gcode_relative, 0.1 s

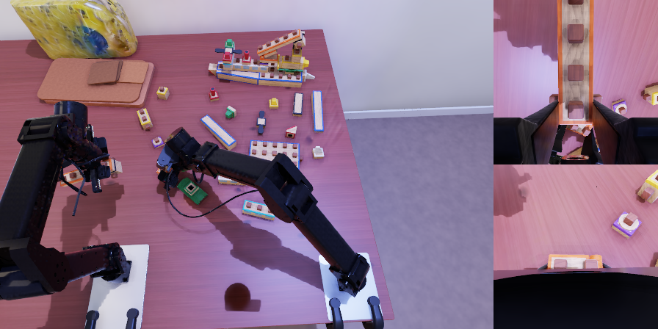R 315 228 21, 20 67 -72, 96 -28 0, 63. L 243 342 158, 23 4 -97, 94 27 23, 31. Camera -110 -43 851, 47 2 -88, 4 -100 0

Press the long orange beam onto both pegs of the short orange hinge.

T1 G91 G1 X0.4 Y0.0 Z0.0 A0.0 B0.0 C0.0 S22.9
T2 G91 G1 X0.0 Y0.0 Z0.0 A0.0 B0.0 C0.0 S0.0
